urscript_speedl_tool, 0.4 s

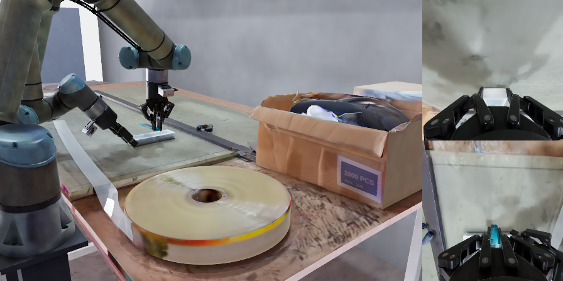R -200 342 1279, -7 99 9, -81 0 -59, 19. L -300 404 1290, 52 76 39, -60 0 80, 60. Camera 422, 0 30 96, 100 0 0

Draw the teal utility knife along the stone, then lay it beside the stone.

speedl(in_tool([-0.014, 0.103, 0.066, 0.00, 0.00, 0.01]), a=5) # right
rq_move(255) # right
speedl(in_tool([0.000, 0.000, 0.000, 0.00, 0.00, 0.00]), a=5) # left
rq_move(198) # left
